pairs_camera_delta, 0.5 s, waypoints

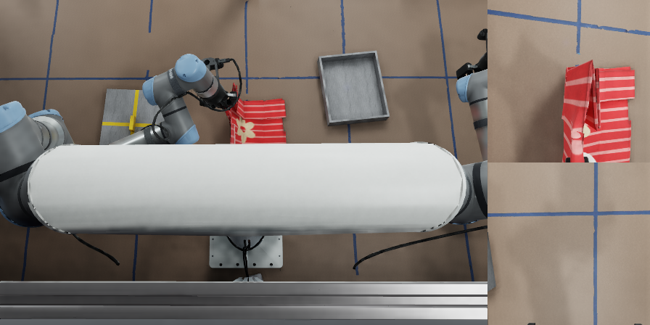R 768 -269 1454, -1 30 95, 100 2 0, 89. L -61 -191 1480, 30 23 93, 95 -11 -28, 12. Camera 1602, -1 -24 -97

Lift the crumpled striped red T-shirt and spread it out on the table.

L: position x=-93 y=+30 z=+112 rotation rx=-0.2 ry=+10.9 rz=-2.7 grip=-12
